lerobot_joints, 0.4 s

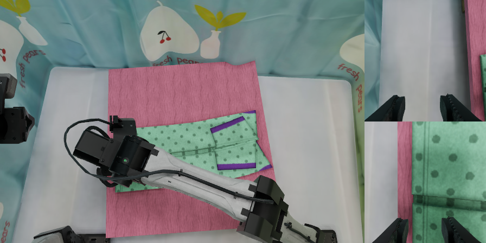R joints 68 129 127 -67 8 63, 215 162 144, 25 26 -93, 9 -96 -25, 28. L joints 14 77 97 -86 9 13, 266 349 290, 41 -5 -91, -3 -100 4, 28. Camera 50 0 881, 34 1 -94, -2 -100 -1
{"right_j1.pos": 68.1, "right_j2.pos": 129.4, "right_j3.pos": 127.0, "right_j4.pos": -67.4, "right_j5.pos": 7.8, "right_j6.pos": 63.2, "right_grip.pos": 34, "left_j1.pos": 13.8, "left_j2.pos": 77.2, "left_j3.pos": 96.5, "left_j4.pos": -86.1, "left_j5.pos": 8.7, "left_j6.pos": 13.2, "left_grip.pos": 34}

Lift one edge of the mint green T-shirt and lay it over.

{"right_j1.pos": 68.0, "right_j2.pos": 129.1, "right_j3.pos": 127.1, "right_j4.pos": -65.5, "right_j5.pos": 11.2, "right_j6.pos": 64.9, "right_grip.pos": 34, "left_j1.pos": 13.5, "left_j2.pos": 76.9, "left_j3.pos": 96.6, "left_j4.pos": -82.6, "left_j5.pos": 6.2, "left_j6.pos": 11.7, "left_grip.pos": 35}
